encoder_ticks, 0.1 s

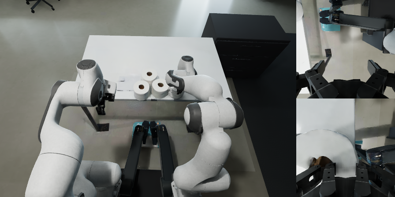R joints 1 20 3 -110 -2 131 50, 620 -213 87, 0 -1 -100, -100 1 0, 31. L joints 0 -43 0 -143 -1 101 44, 330 243 313, 1 -1 -100, -100 0 -1, 85. Camera -109 13 1096, 54 0 -84, 3 -100 2
2060,2279,2081,793,2029,3534,2617,31,2047,1562,2042,426,2035,3192,2554,85

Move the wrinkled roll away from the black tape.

2029,2262,2078,819,2040,3490,2574,0,2047,1562,2042,426,2035,3192,2554,85
